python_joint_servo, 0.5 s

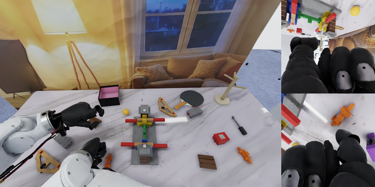R joints -60 -103 12 -77 -100 35 75, 350 166 86, 1 -26 -97, -100 3 -1, 20, tips -53 -115 189, -42 -143 198, -50 -116 104, -25 -109 113, -14 -106 107. L joints 78 -36 -62 -89 40 -43 10, 452 168 198, -3 -76 -65, 86 -36 38, 20, tips -18 123 206, -7 139 204, -23 116 122, -2 109 119, 11 106 112. Camera 164 -9 619, 72 1 -69, 0 -100 -2
right.servo_j([-1.045, -1.793, 0.217, -1.350, -1.751, 0.612, 1.302])
right.gripper.move(0.020)
right.move_thumb(-0.053, -0.115, 0.189)
right.move_index(-0.042, -0.143, 0.198)
right.move_middle(-0.050, -0.116, 0.104)
right.move_ring(-0.025, -0.109, 0.113)
right.move_little(-0.014, -0.106, 0.107)
left.servo_j([1.359, -0.622, -1.081, -1.558, 0.690, -0.745, 0.171])
left.gripper.move(0.020)
left.move_thumb(-0.018, 0.123, 0.206)
left.move_index(-0.007, 0.139, 0.204)
left.move_middle(-0.023, 0.116, 0.122)
left.move_ring(-0.002, 0.109, 0.119)
left.move_little(0.011, 0.106, 0.112)

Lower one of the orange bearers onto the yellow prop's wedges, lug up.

right.servo_j([-1.061, -1.792, 0.210, -1.329, -1.746, 0.622, 1.276])
right.gripper.move(0.023)
left.gripper.move(0.022)
left.move_thumb(-0.018, 0.124, 0.206)
left.move_index(-0.006, 0.138, 0.204)
left.move_little(0.011, 0.106, 0.111)
